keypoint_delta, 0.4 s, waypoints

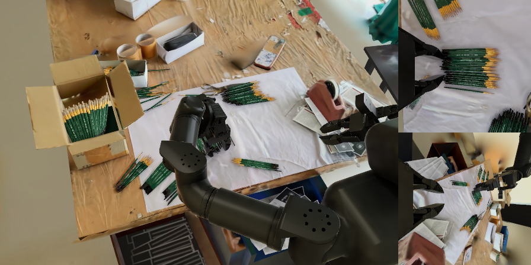R 417 1025 744, -74 64 21, 27 0 96, 31. L 66 1130 751, 11 99 4, 90 -12 41, 45. Camera 1149, 0 81 59, 100 0 0

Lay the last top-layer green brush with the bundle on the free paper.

R500500500499500496501500504 L485498532504500504496500499
